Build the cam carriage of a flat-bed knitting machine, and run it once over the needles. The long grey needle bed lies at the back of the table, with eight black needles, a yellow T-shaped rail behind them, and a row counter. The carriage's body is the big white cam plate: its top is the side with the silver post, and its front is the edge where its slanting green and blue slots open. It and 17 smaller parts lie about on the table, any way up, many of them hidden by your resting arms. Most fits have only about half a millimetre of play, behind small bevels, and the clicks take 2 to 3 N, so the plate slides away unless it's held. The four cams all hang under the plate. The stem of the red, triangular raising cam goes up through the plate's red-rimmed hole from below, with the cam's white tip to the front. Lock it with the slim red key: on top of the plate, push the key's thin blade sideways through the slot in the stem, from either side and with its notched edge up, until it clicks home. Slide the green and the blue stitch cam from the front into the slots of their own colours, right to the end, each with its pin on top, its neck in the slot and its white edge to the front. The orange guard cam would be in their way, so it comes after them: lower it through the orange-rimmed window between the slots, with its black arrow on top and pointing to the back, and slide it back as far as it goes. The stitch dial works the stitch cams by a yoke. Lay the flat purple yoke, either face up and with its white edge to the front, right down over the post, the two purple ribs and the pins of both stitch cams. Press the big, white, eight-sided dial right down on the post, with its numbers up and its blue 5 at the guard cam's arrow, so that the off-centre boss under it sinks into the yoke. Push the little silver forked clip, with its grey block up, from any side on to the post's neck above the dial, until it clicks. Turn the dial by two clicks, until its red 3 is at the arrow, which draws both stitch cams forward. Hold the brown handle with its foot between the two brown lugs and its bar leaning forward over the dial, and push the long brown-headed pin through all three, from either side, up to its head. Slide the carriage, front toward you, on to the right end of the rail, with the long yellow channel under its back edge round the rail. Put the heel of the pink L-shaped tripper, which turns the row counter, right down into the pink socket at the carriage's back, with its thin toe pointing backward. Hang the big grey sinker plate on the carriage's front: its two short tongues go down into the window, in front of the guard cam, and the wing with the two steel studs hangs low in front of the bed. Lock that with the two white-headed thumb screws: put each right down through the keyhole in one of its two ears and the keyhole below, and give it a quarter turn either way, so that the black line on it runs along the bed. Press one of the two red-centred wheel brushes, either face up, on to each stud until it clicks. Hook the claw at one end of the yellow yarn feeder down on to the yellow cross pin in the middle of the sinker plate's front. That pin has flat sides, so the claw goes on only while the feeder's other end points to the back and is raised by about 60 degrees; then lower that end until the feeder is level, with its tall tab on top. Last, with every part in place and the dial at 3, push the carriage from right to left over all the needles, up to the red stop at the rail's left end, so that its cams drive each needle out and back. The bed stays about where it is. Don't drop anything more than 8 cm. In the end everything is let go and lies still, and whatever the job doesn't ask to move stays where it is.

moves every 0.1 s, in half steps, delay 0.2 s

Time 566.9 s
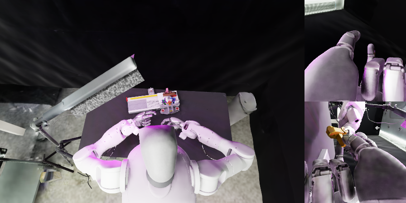C566 R518790328409519463519441422010e626742275 L503767343578438491557565550031e405757270

R483532523556476469493e479482551
R489526527558474469493e479476549
R492522532560472471493e479472547
R494518532560472473493e478468545
R498514534559470475493e478464543
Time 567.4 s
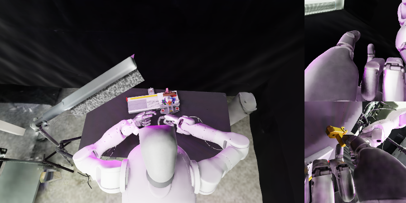C566 R514799334430563468527481405010e620737288 L503767343578438491557565550031e405757270

R502508534557468475493e478460541
R506504534555466475493e478456537
R510502535555464475493e478454533
R514500535553464475493e478454529
R516496533551464475493e479452527
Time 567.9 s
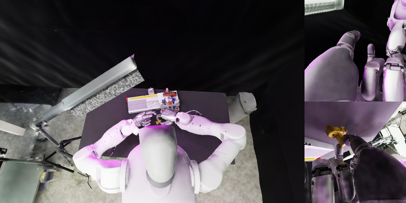C566 R515803343455589493554521419009e615727299 L503767343578438491557565550031e405757270

R520494531547464477493e479450523
R524494531543464476493e481452519
R528492530541464474493e481452515
R531492528537464476493e481452513
R533492528533466476493e481454509
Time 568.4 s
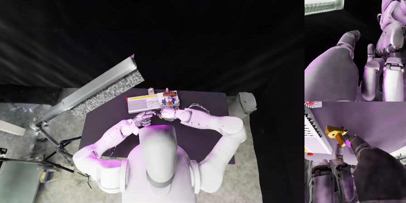C566 R521802351474594523583534456009e609715305 L503767343578438491557565550031e405757270

R535490526531468476493e484458507
R535488524527470477493e486460503
R537490522523472477493e486462503
R535490520521476479493e488466501
R533490518519478481493e490470499
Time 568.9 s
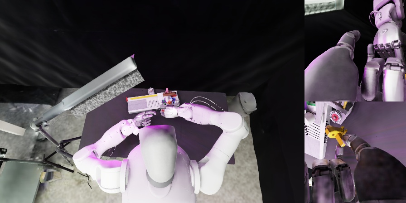C566 R530800358484589544597522492009e605703307 L503767343578438491557565550031e405757270

R529490516515482485493e490474499
R525492513511486487493e492478500
R521494511509488488493e492482500
R516494507506490492493e494488500
R508496504504494496493e498494500
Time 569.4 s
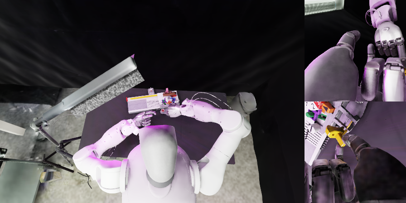C566 R538798362489584553599506511009e603696307 L503767343578438491557565550031e405757270

R504500502e500498500
hold
hold
hold
hold
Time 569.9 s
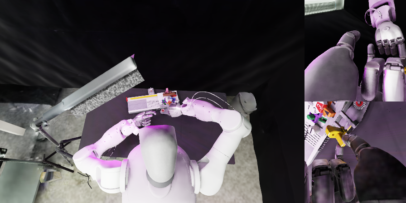C566 R540797363489583555599503515009e602695307 L503767343578438491557565550031e405757270

R500512500e496506504
R500536500e491522512
R500542498e491526514
R498522498e496514508
R500504500
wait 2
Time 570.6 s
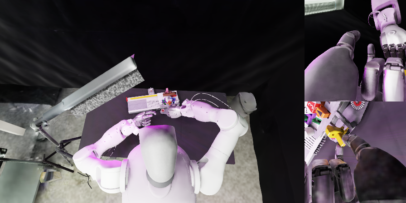C566 R540803363489583555599503515009e600698309 L503767343578438491557565550031e405757270

hold
R500504500498498498493
R502506498496496498493
R502506496494496500493
R504506498494498500493e469486512
R502506498e465484514
R498504502
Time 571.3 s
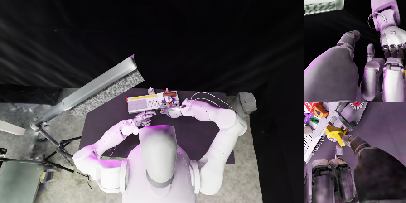C566 R540804363488584552598503517009e599698310 L503767343578438491557565550031e405757270

R500506500
R500508500
R500504500e486496505
Re486494505
hold
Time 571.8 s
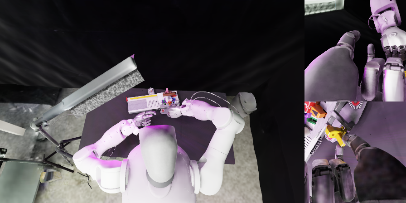C566 R540806363488585552598503517009e595697311 L503767343578438491557565550031e405757270

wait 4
R500504500
R500506500
R500504500
R500504500
R500508500e480496507
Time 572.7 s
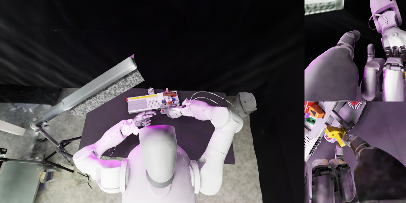C566 R540806363488585551598503517009e593696312 L503767343578438491557565550031e405757270

R500506500e475492509
R500504500
R500506500
R500504500
R500504498
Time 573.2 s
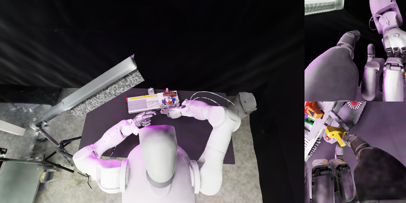C566 R540808363488585552598503517009e590696313 L503767343578438491557565550031e405757270

R500506500e484498505
R500506500e482496505
hold
hold
hold
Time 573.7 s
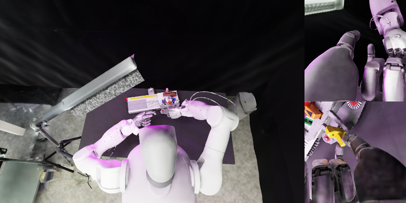C566 R540809363488585552598503517009e588696314 L503767343578438491557565550031e405757270

hold
R500498502488500499493
R500496504476500497493
R500496504474498495493
R498496506474498495493
R498498506472498496493e504530506
R498498504472498496493e512538507
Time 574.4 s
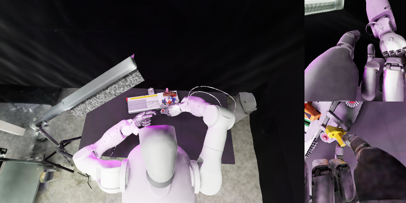C566 R540808364490592537599503517009e584697316 L503767343578438491557565550031e405757270

R502500502486500497493
hold
hold
hold
hold
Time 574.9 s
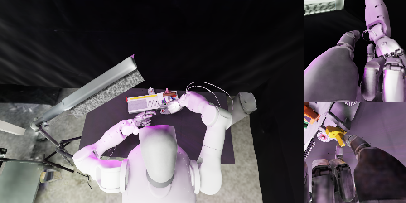C566 R540807365492597524598504517009e583702317 L503767343578438491557565550031e405757270

R500500498500500500522
R500500498500500500522
R500500500500500500515
hold
hold
hold
